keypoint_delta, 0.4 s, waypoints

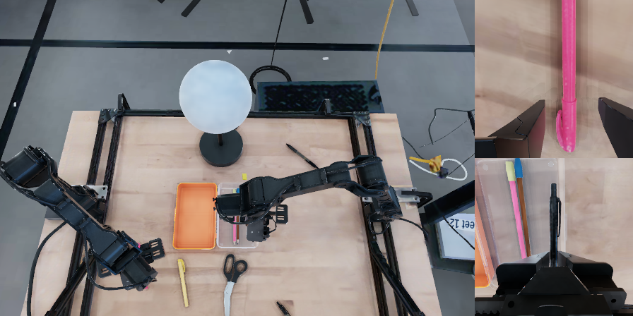R 62 975 254, 0 100 0, 100 0 -4, 10. L -279 1014 139, 0 100 1, -95 1 -32, 39. Camera 1051, 1 91 42, 100 -1 0

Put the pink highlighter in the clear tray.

R477500527506499499486500501 L500500500496500499504500501
